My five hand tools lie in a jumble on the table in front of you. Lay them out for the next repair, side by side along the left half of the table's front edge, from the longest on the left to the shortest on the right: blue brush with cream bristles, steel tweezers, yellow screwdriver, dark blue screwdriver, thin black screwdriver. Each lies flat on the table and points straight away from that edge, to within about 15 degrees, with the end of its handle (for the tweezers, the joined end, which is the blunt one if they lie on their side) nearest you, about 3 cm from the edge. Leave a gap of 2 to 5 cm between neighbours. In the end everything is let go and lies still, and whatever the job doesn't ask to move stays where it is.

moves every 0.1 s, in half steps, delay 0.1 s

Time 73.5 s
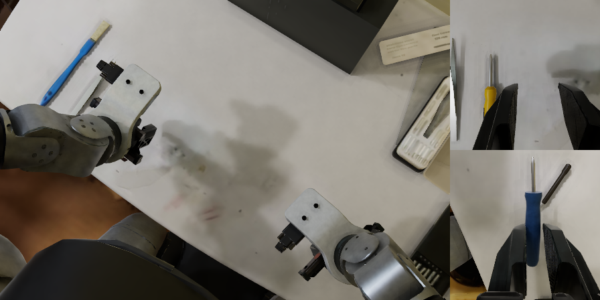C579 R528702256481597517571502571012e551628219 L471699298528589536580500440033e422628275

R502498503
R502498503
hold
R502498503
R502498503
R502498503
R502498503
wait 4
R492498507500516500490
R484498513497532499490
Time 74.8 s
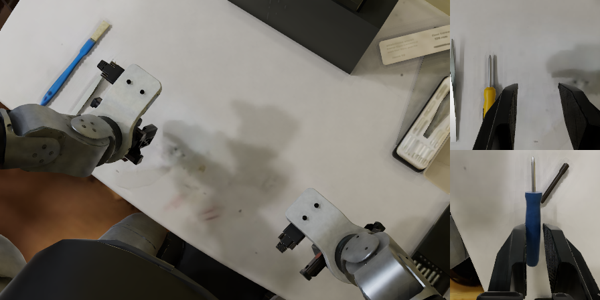C579 R529702256482597518571500571012e551628219 L471699298528589536580500440033e422628275

R475496516497544502490
R473496517497544502490
R477496515497546502490
R477494517497546502490
R481496515496546500490
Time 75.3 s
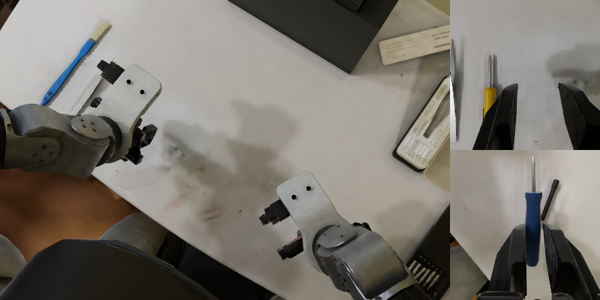C579 R524702260489597521588499547012e546634220 L471699298528589536580500440033e422628275

R481494515496546500490
R481496515497546502490
R481496515497546502490
R479496516497546502490
R478496514495546503490
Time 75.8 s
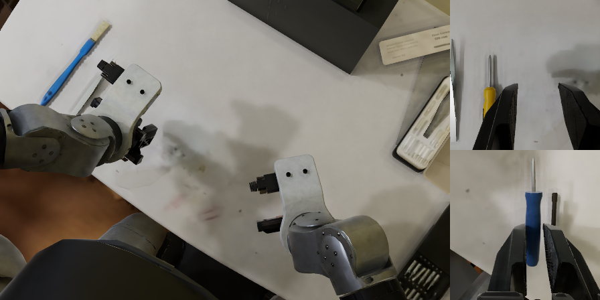C579 R520702265498598522599499515012e537642221 L471698298528589536580500440033e422628275

R478496514495546503490
R477498513495544503490
R475498512496544505490
R474498515497544504490
R471502514498544505490
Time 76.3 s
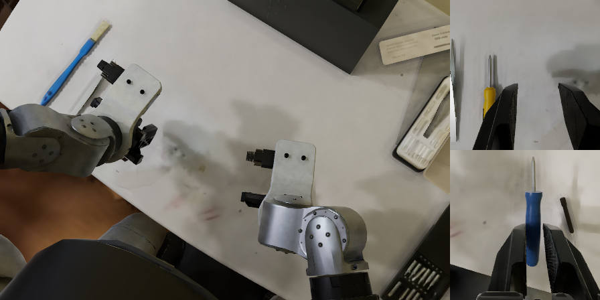C579 R516701269506598519598498481012e526647223 L471698298528589536580500440033e422628275

R472508516497544504490
R478518510497532504490
R487524505499518503490
R491526500498510501490
R485520502
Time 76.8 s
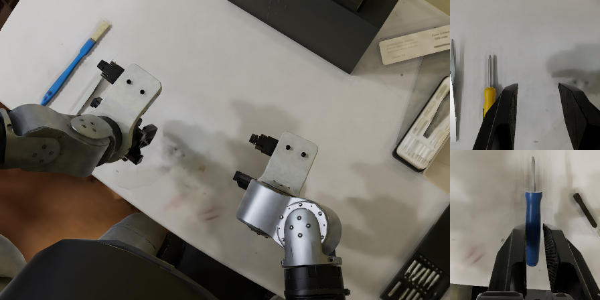C579 R513704271509598515590498456012e520648224 L471698298528589536580500440033e422628275

R483514503
R484512504
R484512504
R485514502
R485512502
